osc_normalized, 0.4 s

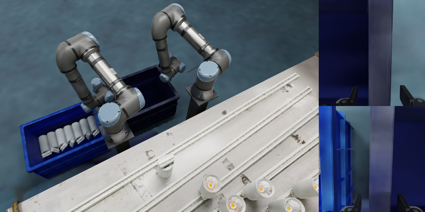R -435 -288 376, -1 0 -100, 2 100 0, 55. L -423 291 374, 0 0 -100, 2 100 0, 63. Camera 570 -327 1803, -47 25 -85, 48 88 0

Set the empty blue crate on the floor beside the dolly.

[0.000, -0.004, 0.006, 0.000, 0.001, -0.006, 0.00, 0.000, 0.000, 0.000, 0.000, 0.000, 0.000, 0.00]
